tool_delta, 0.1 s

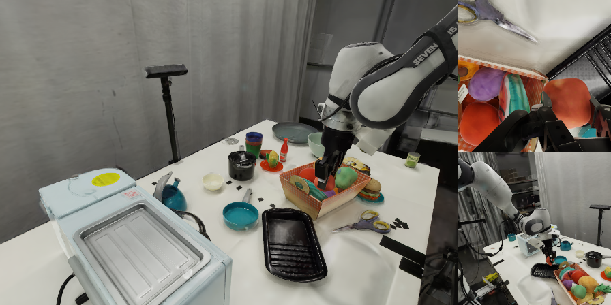R 271 378 553, 1 100 3, -70 3 -71, 38. Camera 561, 1 47 88, 100 -2 0

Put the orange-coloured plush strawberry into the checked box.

R491466492497502504462
